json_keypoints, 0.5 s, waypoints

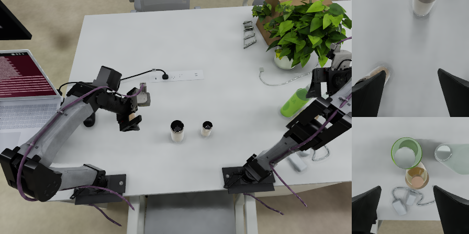R 242 -573 227, 48 1 -88, 0 -100 -1, 87. L 214 132 175, 6 -63 -77, -99 -11 1, 86. Camera -149 -9 853, 47 -1 -88, -6 -100 -2
{"right": {"points": [183.9, -574.4, 332.1, 241.9, -519.4, 227.8, 241.8, -626.4, 226.2]}, "left": {"points": [206.8, 208.0, 267.6, 161.4, 126.4, 175.4, 266.9, 138.5, 173.9]}}

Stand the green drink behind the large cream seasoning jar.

{"right": {"points": [220.0, -573.7, 317.6, 278.2, -519.1, 213.3, 277.8, -626.1, 211.9]}, "left": {"points": [207.0, 208.0, 267.5, 161.1, 126.3, 175.4, 267.4, 138.5, 173.7]}}
